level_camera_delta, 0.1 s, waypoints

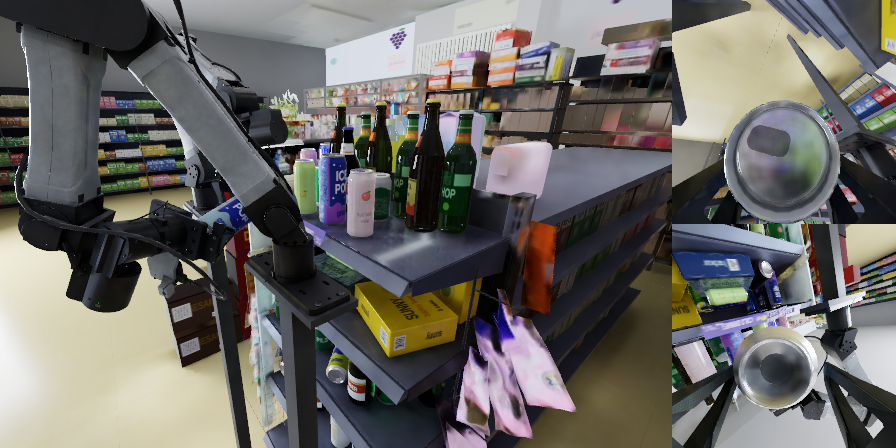R -243 196 537, 24 21 95, -92 -25 29, 94. L -210 197 634, -5 92 -39, 93 -11 -36, 65. Camera 482, 0 34 94, 100 0 0

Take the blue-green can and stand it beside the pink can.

R489508469499502501501 L501495494496501500458
